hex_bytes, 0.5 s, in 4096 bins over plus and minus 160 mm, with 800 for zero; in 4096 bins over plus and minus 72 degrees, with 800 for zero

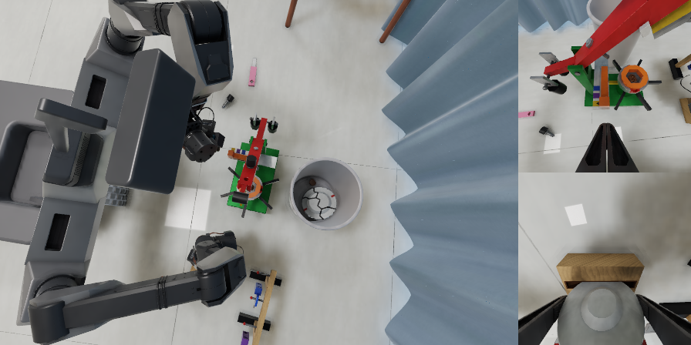R -192 1013 -181, -14 86 -49, 96 -1 -28, 84. L -129 790 205, 33 94 -6, -22 1 -98, 0. Camera 1080, 0 99 16, 100 0 0

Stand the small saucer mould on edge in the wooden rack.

80D80282F7F97F78008C1800800800800800800FFF
